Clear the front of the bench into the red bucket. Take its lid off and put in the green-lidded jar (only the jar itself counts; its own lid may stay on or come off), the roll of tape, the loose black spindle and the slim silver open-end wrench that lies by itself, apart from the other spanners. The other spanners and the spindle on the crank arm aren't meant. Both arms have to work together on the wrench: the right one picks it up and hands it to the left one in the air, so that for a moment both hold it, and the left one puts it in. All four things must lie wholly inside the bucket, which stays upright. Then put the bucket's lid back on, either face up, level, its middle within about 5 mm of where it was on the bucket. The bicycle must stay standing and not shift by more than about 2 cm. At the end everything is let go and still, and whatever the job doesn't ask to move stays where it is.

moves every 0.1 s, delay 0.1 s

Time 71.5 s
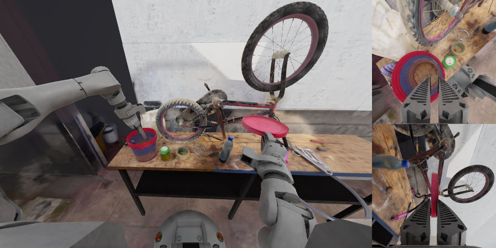C530 R596575350548501588501400501019e577593199 L431609388519596518574498432024e393515296 E500530

L521485500
L520485501504501500509
L528495490503500498509e499488495
L530501488505499497516
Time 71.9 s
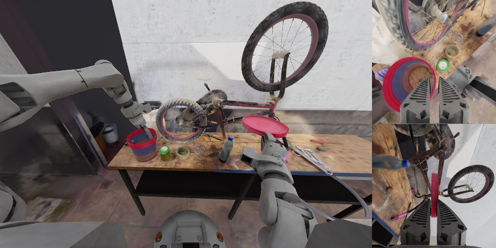C530 R596575350548501588501400501019e577593199 L442607385520596519573498431029e394509296 E500530

L530504494507498495512
L526521489506497494519
L522529488505495495514
L518532488504491495524e489512487
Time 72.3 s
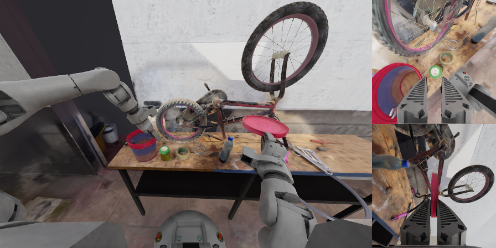C530 R596575350548501588501400501019e577593199 L454610382526592529575500434050e391512292 E500530

L515530490504489496519e492510489
L508514497504493497511
L501515497500491499519
L496519496498488500517
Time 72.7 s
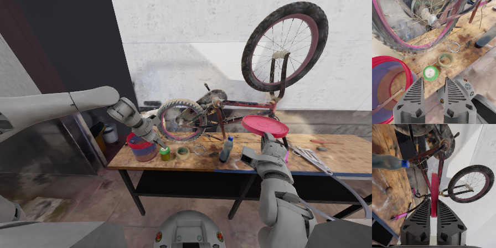C530 R596575350548501588501400501019e577593199 L459620379525590536582499443074e388517288 E500530

L497517496499489500509
L498514497499492500516
L498512498498493500516
L498510499499494500509
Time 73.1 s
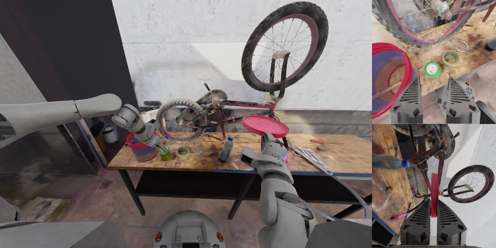C530 R596575350548501588501400501019e577593199 L457626378520590538589499455095e388519289 E500530

L499508500499496500500
L500507499499497500500
L499506500499496500500
L499506499499496500500
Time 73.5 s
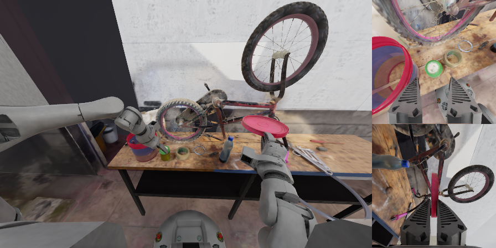C530 R596575350548501588501400501019e577593199 L456629378517591538592499461099e388520290 E500530

L499506499499497500500
L499505499500497500500
L500503500
L501502499
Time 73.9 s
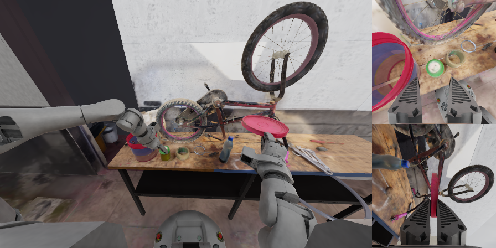C530 R596575350548501588501400501019e577593199 L456630378515591539594499465099e389521291 E500530

hold
hold
L503514504
L505525509
L504521507
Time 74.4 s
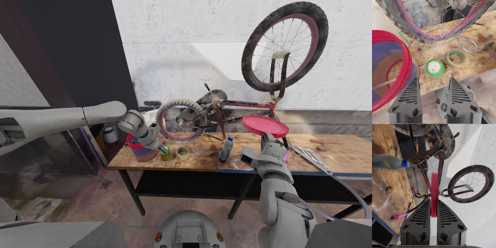C530 R596575350548501588501400501019e577593199 L456634379515591539594499465099e389522292 E500530

L504517506
L503517508
L503517507
L503514506499500499500
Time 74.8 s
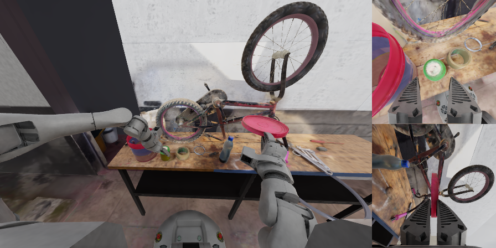C530 R596575350548501588501400501019e577593199 L457641382515591538594499465099e392526296 E500530

L502509504
L501507504
L501507503
L501507503
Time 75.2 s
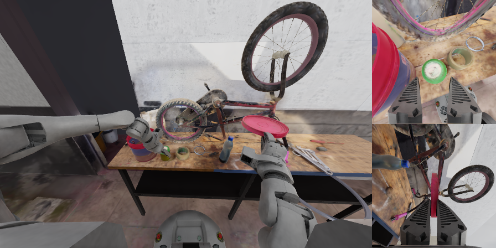C530 R596575350548501588501400501019e577593199 L458645383516591537594498465099e393528298 E500530

L500506503
L500505503
L501505503
L501505503
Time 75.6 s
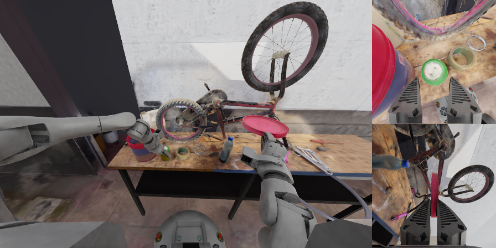C530 R596575350548501588501400501019e577593199 L459647384516591537594498465099e394529299 E500530

L500504502
L500502502
hold
hold
